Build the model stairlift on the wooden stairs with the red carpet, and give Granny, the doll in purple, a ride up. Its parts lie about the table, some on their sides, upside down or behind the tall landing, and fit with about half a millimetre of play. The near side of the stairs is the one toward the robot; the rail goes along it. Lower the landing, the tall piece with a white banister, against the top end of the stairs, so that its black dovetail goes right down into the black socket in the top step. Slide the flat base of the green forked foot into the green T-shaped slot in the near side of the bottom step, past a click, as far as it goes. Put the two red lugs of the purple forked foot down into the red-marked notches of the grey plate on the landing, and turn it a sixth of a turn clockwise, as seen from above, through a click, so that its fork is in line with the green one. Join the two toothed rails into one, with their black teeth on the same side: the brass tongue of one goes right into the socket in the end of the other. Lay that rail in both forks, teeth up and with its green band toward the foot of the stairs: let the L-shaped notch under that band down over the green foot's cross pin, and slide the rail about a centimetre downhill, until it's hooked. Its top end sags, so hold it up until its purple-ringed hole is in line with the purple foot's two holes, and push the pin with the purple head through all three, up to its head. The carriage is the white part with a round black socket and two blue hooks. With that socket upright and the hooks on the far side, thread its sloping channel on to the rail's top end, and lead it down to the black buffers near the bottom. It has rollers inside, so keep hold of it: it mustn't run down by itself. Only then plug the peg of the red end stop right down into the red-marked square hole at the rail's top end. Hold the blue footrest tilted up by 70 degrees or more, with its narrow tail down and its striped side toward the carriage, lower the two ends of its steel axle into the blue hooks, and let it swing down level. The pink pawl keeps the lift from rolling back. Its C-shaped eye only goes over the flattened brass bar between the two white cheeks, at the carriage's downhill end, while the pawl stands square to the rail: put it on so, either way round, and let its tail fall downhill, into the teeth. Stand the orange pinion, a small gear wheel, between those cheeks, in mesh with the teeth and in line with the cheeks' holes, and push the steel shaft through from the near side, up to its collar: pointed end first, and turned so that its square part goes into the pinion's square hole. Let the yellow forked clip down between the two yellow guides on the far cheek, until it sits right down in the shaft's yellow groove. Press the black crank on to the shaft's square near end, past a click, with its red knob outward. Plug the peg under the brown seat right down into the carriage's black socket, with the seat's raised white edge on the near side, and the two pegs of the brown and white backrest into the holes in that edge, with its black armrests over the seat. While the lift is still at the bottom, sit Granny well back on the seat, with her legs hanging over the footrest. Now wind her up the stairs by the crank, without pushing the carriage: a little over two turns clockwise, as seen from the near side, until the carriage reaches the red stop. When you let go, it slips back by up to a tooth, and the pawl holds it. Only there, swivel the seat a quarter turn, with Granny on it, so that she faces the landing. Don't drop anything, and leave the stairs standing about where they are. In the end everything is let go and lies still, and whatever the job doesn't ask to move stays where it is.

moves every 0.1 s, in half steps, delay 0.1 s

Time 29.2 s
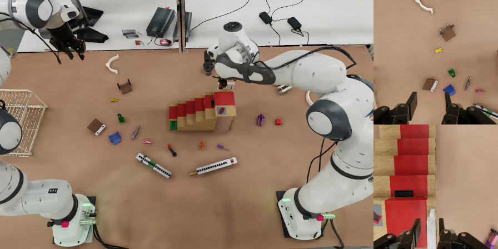C564 R540750430498600500498500600031e607647337 L382702430505600496599495488045e366635313

R509460501 L526580453506538501500
R511458497 L525574455506536501500
R512450496 L525574455506538501500
R512442491 L524576456506540501500
R513442489 L521566461506536501500
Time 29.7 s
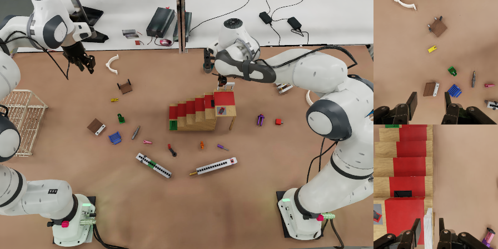C564 R539746432498600500498500600031e607647337 L388719425504600497593495464045e368634309

R514436488 L521568461506536501500
R513432487 L521570461506538501500
R514436485 L517560464505536503500
R523438481497502501500 L518562462505538503500
R535440477496504500500 L520566463505540503500
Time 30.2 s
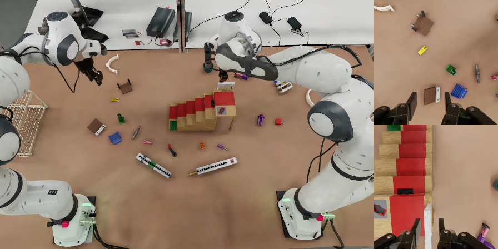C564 R539738432499600501499499600031e608646336 L393734421504600497583495444045e369634308

R539446474496506500500 L515558467505536503500
R564454468496514500500 L515564467505536503500
R584464462495520501500 L517570468506538506500
R590474456495522501500 L517566473506536506500
R603480450495526501500 L521574473504536505500
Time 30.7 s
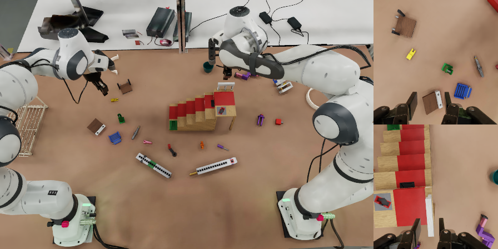C564 R545734432500600501504499600031e610643332 L397746416503600498570497429045e369634308

R606482445497530501500 L522580476502538504500
R603484446499532502500 L522582479503538502500
R603486446499534502500 L524588480503536502500
R601486445498536503500 L524592480502536504500
R596486446498534503500 L524588480502534504500
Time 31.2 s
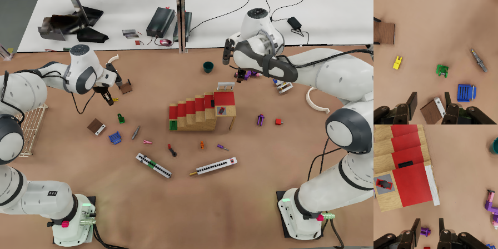C564 R561733427501600500522500598031e615638324 L401760412501600500554499416045e370635311

R599488445500536504500 L526588481502532504500
R601488445500540504500 L525588482502530501500
R589488449501534503500 L518574485502524501500
R592488448501536503500 L512568491502518501500
R593488447500538504500 L505566496502512501500
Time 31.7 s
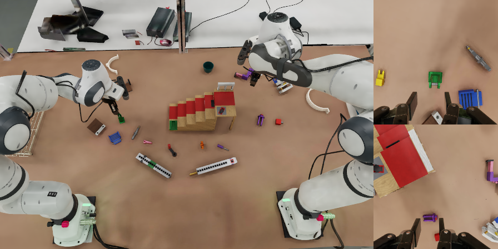C564 R577734422501600500543500590031e620635315 L406775408500600500539500408045e371637319

R582488449500534504500 L504554498502510501500
R587488450500534504500 L501538498502506501500
R590488447500536504500 L497522501
R587490450500534504500 L496508502
R589490449502532504500 L495502501
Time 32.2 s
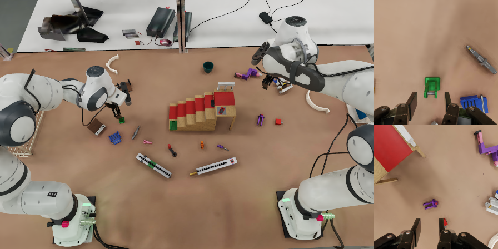C564 R594734417502600499563500578031e623633307 L407783408501600500536499407045e371640324

R584490450502530504500 L496500502
R577488451502528504500 L496500502
R560488455501522505500
R551488458501518505500
R542488462501514505500
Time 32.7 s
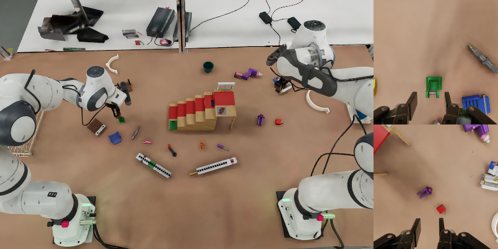C564 R606734413502600499573499569031e625632301 L406783408500600501535501406045e371640325

R535490465501512505500
R530490469502510504500
R528490470502510504500
R525488471501508503500
R525488471501508503500
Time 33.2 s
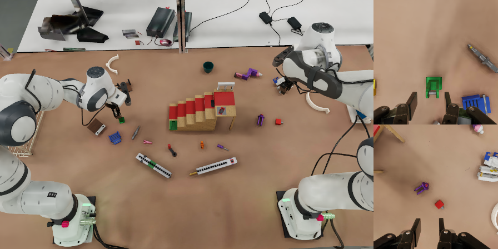C564 R612734411502600500576499564031e626632298 L406784408500600501534501406045e372640325

R528488470501508503500
R525488471501506503500
R519488472501506503500
R516486474
R510486476
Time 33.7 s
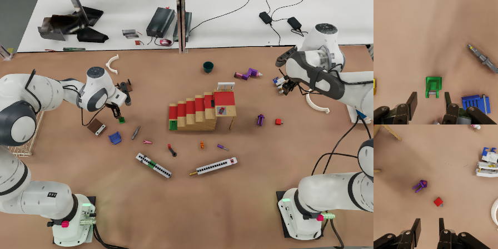C564 R614735410501600499578499562031e626632296 L406784408500600501535501406045e372640325

R510486476
R510488476
R509488477
R504490481
R500494488
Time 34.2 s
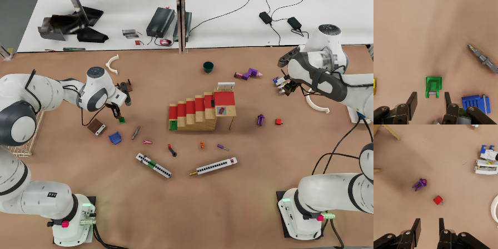C564 R616733408501600500580499561031e626632294 L406784408500600501535501406045e372640325

R497498493
R496502500
R498504503
R497504505
R497504505
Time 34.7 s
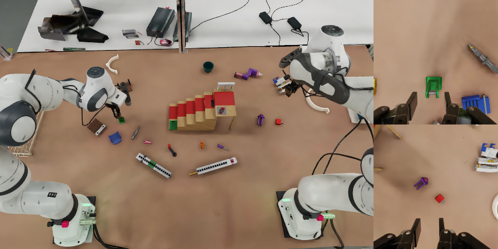C564 R616732406500600500580500560031e626632292 L406784408500600501535501406045e372640325

R499504506
R499504506
R500504507
R500504507
R500502507
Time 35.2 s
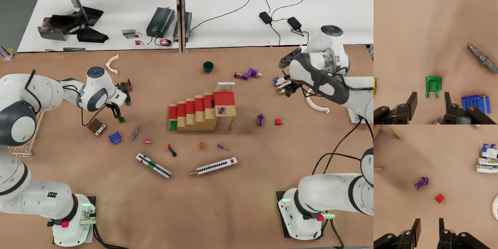C564 R616733406500600500579500561031e626632292 L406784408500600501535501406045e372640325

R499502506
R499498506
R499496506
R499496506
R500498504
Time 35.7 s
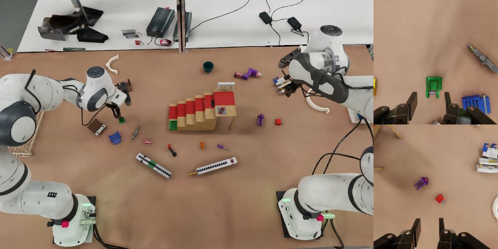C564 R616733407500600500579500561031e626632293 L406783408500600501535501406045e372640324

hold
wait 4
L498516499
L498532499
L498546499497500501500
L497556501
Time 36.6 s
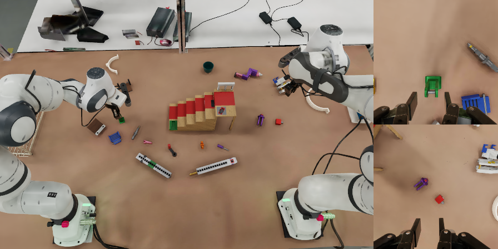C564 R615733407500600500579500561031e626632293 L406785407499600501535501406045e371640325

L500556507
L503556511
L504554512
L506550513
L506544513
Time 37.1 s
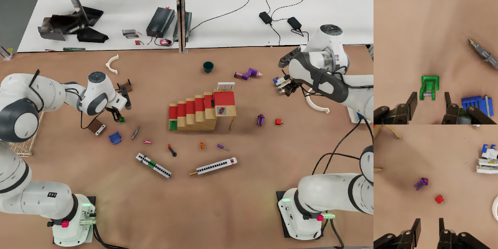C564 R615733407500600500579500561031e626632293 L405790406499600501535501406045e371642328

L508542514
L508540514
L507536516
L507536516
L507534516
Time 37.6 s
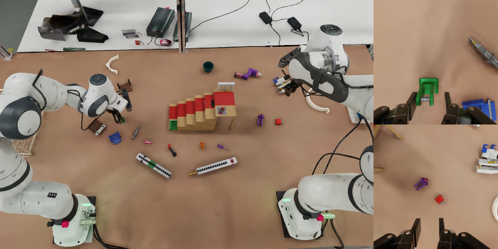C564 R615733407500600500579500561031e626632293 L405793406499600500535501406045e372643330

L506530518
L506528518
L506526518
L506524518
L506524518
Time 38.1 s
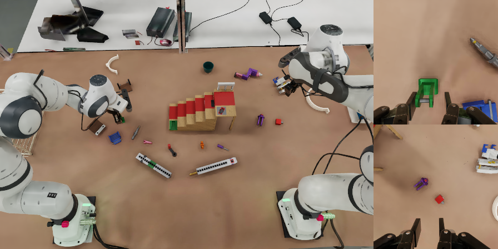C564 R615733407500600500579500561031e626632293 L405794406499600501535501406045e372644331

L507524516
L505520510
L503512507
L501502503
L500496500
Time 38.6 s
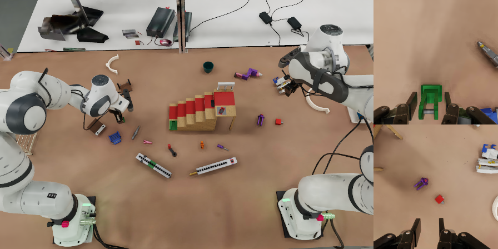C564 R615733407500600500579500561031e626632293 L406798408500600499535500406045e372646335

L498492499
L498492496
L498492496
L498492496
L498492496
L498492496
L496492495
L496492495
L497494493
L497496493
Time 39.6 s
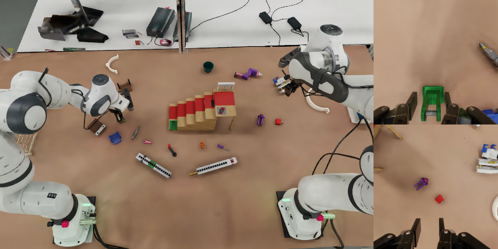C564 R615733407500600500579500561031e626632293 L406798409500600500535500406045e372646335

L498498492
L498500492
L499500495
hold
hold
